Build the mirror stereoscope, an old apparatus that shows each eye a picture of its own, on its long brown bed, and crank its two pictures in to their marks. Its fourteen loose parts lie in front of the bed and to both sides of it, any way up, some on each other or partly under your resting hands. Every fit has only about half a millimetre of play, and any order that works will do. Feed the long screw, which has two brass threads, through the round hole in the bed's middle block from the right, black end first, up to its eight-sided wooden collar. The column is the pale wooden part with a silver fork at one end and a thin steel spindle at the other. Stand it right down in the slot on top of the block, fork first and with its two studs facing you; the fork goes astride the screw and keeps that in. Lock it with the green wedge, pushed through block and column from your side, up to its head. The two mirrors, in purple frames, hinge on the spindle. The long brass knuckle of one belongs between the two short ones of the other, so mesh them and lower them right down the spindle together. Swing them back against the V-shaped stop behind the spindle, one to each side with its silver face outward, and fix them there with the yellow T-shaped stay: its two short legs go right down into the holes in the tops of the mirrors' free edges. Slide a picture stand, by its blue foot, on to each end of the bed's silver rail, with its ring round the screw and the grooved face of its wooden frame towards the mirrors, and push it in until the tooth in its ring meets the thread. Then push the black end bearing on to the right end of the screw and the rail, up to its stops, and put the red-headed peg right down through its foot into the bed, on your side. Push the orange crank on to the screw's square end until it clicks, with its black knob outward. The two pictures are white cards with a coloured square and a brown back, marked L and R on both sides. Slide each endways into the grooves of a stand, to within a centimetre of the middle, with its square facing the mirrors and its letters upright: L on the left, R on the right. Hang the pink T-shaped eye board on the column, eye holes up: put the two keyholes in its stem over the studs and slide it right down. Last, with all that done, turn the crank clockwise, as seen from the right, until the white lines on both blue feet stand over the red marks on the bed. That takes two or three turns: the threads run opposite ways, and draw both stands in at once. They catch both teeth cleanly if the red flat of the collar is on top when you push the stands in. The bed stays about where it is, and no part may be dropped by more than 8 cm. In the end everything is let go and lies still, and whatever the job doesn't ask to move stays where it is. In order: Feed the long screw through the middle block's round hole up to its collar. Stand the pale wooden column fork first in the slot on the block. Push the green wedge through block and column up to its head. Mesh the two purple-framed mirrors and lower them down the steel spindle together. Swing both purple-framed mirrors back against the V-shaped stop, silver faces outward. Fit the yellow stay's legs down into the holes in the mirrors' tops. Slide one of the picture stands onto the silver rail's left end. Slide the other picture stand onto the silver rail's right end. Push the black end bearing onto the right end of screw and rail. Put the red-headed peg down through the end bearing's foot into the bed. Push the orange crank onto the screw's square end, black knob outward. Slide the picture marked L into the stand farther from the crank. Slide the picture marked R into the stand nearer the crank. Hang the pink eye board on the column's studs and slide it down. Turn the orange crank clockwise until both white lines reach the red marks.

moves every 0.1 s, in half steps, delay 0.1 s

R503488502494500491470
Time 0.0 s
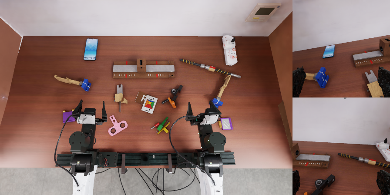C572 R561677303493505600600496508088 L441678302502506600598518497088

R505478503486498481470
R506458509480496469486
R510426514484494463500
R511418524485490458500
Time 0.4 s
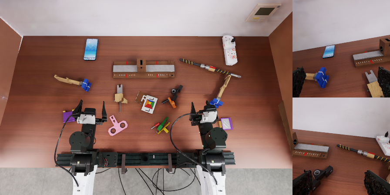C572 R561679304492519598599489510059 L441678302502506600598518497088

R513424531483488457500
R515430539480486458500
R516432544482484459500
R519436554483480460500
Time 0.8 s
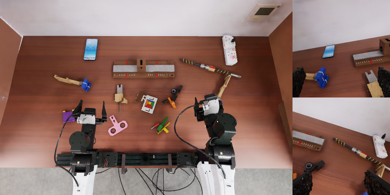C572 R564671308493537593595473518059 L441678302502506600598518497088

R520440559482478462500
R525448570481476463500
R530450578481472463500
R535460581482470466500
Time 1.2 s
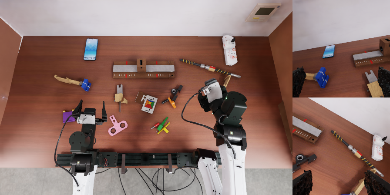C572 R568667317492554584587462533059 L441678302502506600598518497088

R538468583484468470500
R529472565492474476500
R532476564494472479500
R537484568492472483500
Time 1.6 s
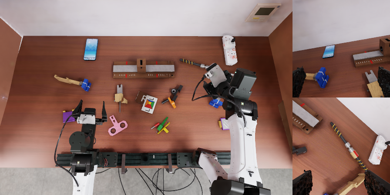C572 R573668329489567573576458550059 L441678302502506600598518497088

R542488571492474483500
R543502569493472486500
R544506568493470488500
R548512573493470488500
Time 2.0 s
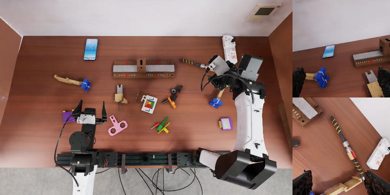C572 R579671338485575564567460563059 L441678302502506600598518497088

R548522568494470491500
R549526567496470492500
R551530563496470495500
R552536559498470496500
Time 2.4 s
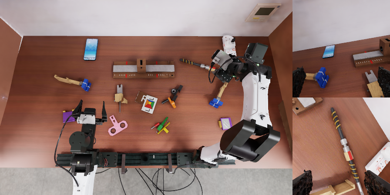C572 R587678347480582554557465574059 L441678302502506600598518497088

R551540553498472499500
R550544551498472499500
R550548548500472500500
R550554543502472501500
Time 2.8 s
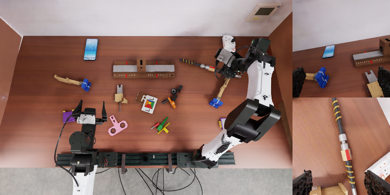C572 R594688354473585545547471583059 L441678302502506600598518497088

R549558538502474504500
R545560533504476505500
R539554528504478505500
R532546524505480503500
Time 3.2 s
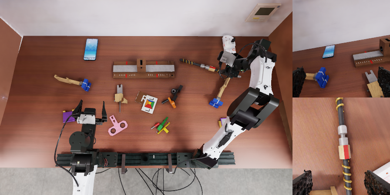C572 R601699358467586538538475589059 L441678302502506600598518497088

R527536521507484504500
R522524517508488503500
R514518519508492503500
R507516519506494502500
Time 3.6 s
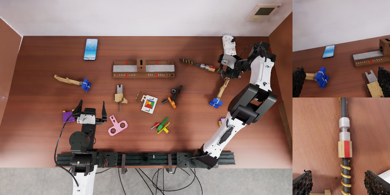C572 R604706360463586535532476592059 L441678302502506600598518497088

R502516518505496503500
R501518517505496503500
R501518520505496503500
R499518523506496502500
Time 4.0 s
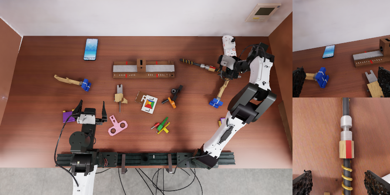C572 R604708360462586534531477592059 L441678302502506600598518497088

R499518523506496502500
R500512522506498502500
R501508517505498503500
R499506516505498503500
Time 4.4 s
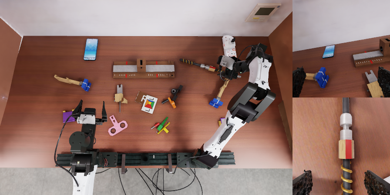C572 R605711361462586534530477592059 L441678302502506600598518497088

R499504516505498503500
R499504516506498502500
R499504516506498502500
R499504512
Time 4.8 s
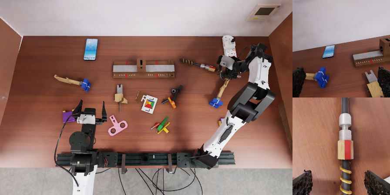C572 R605711362461585535530476592059 L441678302502506600598518497088

R499502509
R500498507
R499496504
hold
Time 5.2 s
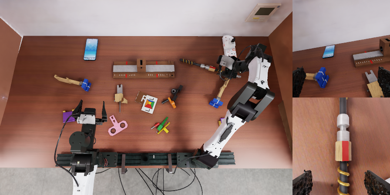C572 R605711363460584536530475592059 L441678302502506600598518497088

hold
hold
R497516505498502499480
R495528511498504496480
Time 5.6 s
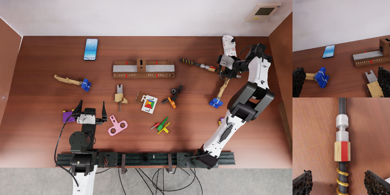C572 R605711363460584537530474592054 L441678302502506600598518497088

R493538507495506497491
R488542499491504499500
R487546491489504502500
R488546489488504504500
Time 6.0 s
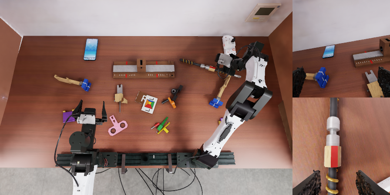C572 R604712368462583540528469591039 L441678302502506600598518497088

R487544487489504505500
R487540487491502503500
R486538488491502503500
R486538488489504505500
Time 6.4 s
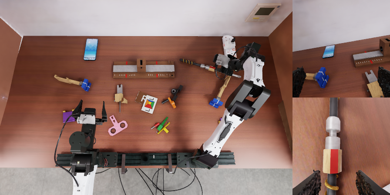C572 R603715369462583540528468591039 L441678302502506600598518497088

R490536486489504505500
R492532483488504504500
R493528481489504505500
R495526482491504503500
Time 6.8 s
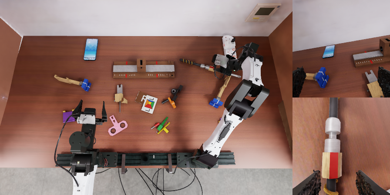C572 R602717369462583540527469591039 L441678302502506600598518497088

R495524482491504503500
R495524482489504505500
R497516486491504503500
R498512489494502501500
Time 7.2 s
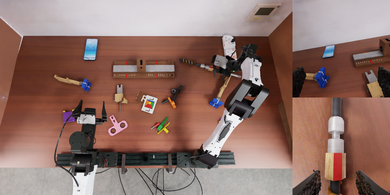C572 R601719369461584539528470591039 L441678302502506600598518497088

R499510490
R500504493
R503496499
R503496502
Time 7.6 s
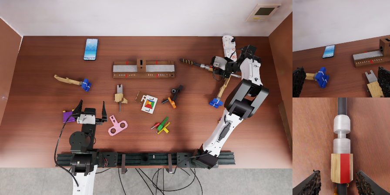C572 R601721367460584537529473592039 L441678302502506600598518497088

R502496501
R502494501
R502494501
R502494501
R502494501
R501494503
R501494503
R502496501
R502496501
R502496501
R502496501
R501496503
R502496501
R501496503
R501496503
R501498503
R499498504
R499500504
R499500504
R498502503
R497502505
R497504505
R497504505
R497506505
R496506507
R496508507
R496508507
R496508507
R496510507
R496512507
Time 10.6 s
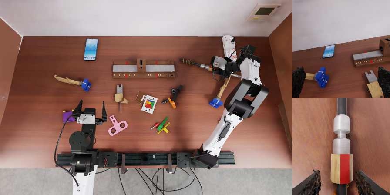C572 R601721367461584537529473592039 L441678302502506600598518497088

R495512504
R496514502
R497514501
R497516501
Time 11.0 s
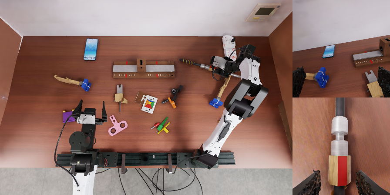C572 R600720368461584538529472592039 L441678302502506600598518497088

R496516502
R496518502
R496518502
R496520502
R496520502
R494522501
R496522499
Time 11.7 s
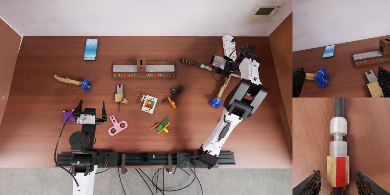C572 R600720369462584538529471591039 L441678302502506600598518497088

R496524499
R496524499
R496526499
R496526499
R496524499
R497524498
R497524498
R497522498
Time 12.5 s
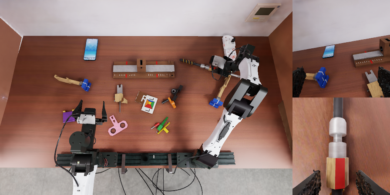C572 R600721369462584538529471591039 L441678302502506600598518497088

R497514498
R498506499
hold
hold
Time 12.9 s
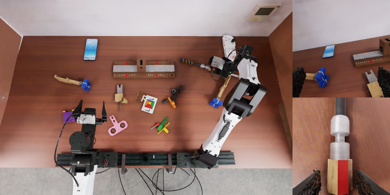C572 R599723369461584537529473592039 L441678302502506600598518497088

R499502497499502502461
R499502497499502502461
R498502496497500501472
R498502496499500502472
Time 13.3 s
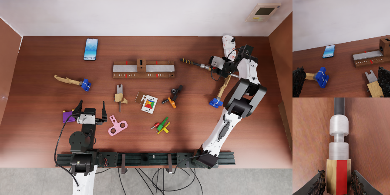C572 R600723369461584538529472591029 L441678302502506600598518497088

R499502497499500502472
R502452504505498496490
R505404511512494493490
R504404508508496496490
R506406516511498495490
R506416521512500496490
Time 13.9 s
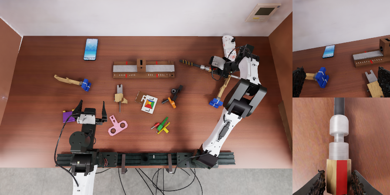C572 R599721366460586533530479593029 L441678302502506600598518497088

R504428519514500497490
R504436522517498497490
R504438522517498497490
R504438522517498497490
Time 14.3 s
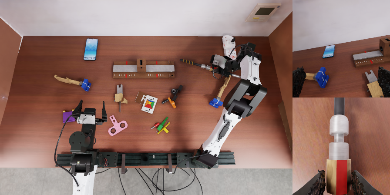C572 R599718366460586532530479593029 L441678302502506600598518497088

R504438522517498497490
R504444519514498497490
R501452513511498498490
R501460510511498498490
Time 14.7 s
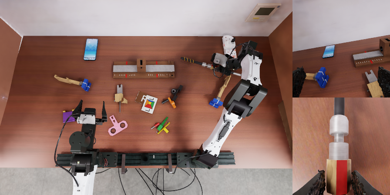C572 R600715368461586534530476593029 L441678302502506600598518497088

R498472506507500500490
R496488502
hold
R498510499
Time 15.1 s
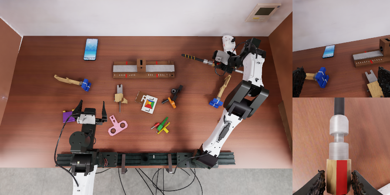C572 R600710369462584538529472592029 L441678302502506600598518497088

R498510499
R499510497
R499510497
R499510497
R499510497
R499508497
R499510497
R499508497
R499508497
R499508497
R499508497
R499508497
R499508497
R469516499498494503490 L510484514496500492500
R440522500498486506490 L520468528488502485500
R437518501497486508490 L517466528487500484500
R426506503501484506490 L524454540491498482500
